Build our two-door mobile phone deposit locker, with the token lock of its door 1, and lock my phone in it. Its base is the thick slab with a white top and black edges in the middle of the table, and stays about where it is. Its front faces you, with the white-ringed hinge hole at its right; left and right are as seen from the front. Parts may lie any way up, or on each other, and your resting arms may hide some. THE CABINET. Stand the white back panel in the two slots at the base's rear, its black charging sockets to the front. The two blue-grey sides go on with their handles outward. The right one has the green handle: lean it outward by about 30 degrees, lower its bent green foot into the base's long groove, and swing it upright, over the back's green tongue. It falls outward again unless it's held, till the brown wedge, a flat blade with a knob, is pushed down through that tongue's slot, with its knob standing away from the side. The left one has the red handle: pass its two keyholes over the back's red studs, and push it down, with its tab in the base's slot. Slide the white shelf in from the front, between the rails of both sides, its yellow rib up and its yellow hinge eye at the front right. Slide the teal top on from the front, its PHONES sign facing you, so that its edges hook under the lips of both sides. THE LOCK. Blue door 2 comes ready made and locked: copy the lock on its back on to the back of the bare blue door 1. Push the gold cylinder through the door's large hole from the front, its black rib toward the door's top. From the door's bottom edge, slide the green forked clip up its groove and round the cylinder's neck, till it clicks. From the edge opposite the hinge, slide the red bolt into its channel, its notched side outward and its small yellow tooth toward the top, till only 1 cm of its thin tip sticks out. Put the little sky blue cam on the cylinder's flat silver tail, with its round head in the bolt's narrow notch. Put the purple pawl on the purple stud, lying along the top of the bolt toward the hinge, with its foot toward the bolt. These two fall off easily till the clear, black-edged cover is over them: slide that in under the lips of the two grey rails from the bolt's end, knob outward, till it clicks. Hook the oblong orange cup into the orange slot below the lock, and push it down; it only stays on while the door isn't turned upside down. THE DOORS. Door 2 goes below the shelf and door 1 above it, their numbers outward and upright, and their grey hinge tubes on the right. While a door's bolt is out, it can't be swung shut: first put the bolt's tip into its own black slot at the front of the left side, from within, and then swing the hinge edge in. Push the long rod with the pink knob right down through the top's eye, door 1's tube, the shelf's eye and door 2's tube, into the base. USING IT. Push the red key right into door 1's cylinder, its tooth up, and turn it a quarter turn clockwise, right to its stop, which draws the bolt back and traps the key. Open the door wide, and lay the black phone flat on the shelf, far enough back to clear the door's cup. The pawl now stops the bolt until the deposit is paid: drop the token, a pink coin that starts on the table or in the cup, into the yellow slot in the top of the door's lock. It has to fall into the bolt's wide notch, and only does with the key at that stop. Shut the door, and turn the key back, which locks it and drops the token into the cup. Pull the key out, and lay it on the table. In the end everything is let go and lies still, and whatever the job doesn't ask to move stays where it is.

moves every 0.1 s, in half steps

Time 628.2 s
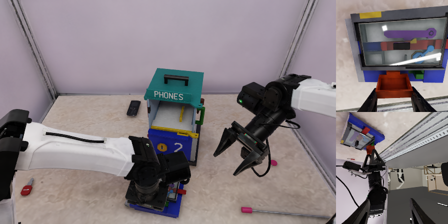C541 R536613331431556453559504419061 L484654328495598518598509480051

L495498503
L495498504
L495498503
L495498503
L495498503
L495498503
L495498503
L496498502
L496498502
L496498502
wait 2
L498500505495498498490
L497500508488496497490
L498500510479496497490
L498500510472496498490
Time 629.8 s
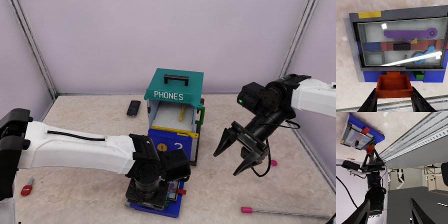C541 R536613331431556453559504419061 L484654328495599513598508480051

L498502510471496496490
L496502506471498496490
L496502506473500495490
L496500506475500494490
L498502505482500495490
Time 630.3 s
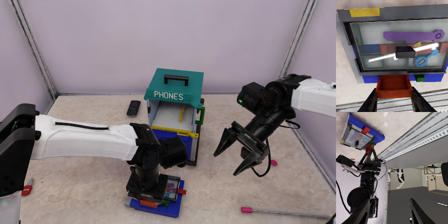C541 R536613331431556453559504419061 L484654330497600498598503480051

L498502505489500496490
L500502504495500498490
L498502505
L498502505
L498502505
L498502505
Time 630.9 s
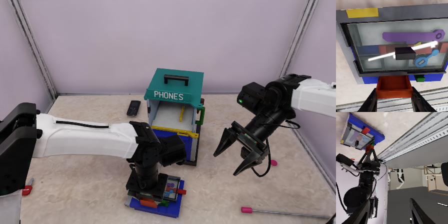C541 R536613331431556453559504419061 L484654330497600496598502479051

L498502505
L498502505
L499500503
L499502503
hold
hold
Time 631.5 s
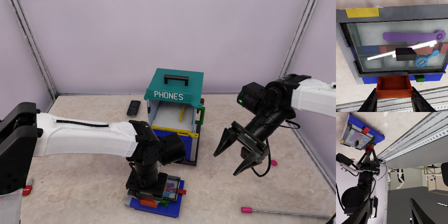C541 R536613331431556453559504419061 L484654330498600494598501480051

L499500498500500500509
L499500494
L499500494
L499500494
L499500494
L499500494
L499500494
L499500494
L498500496
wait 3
L497500495
L497500493
L496500491
L495500489
L493500486
L492500484
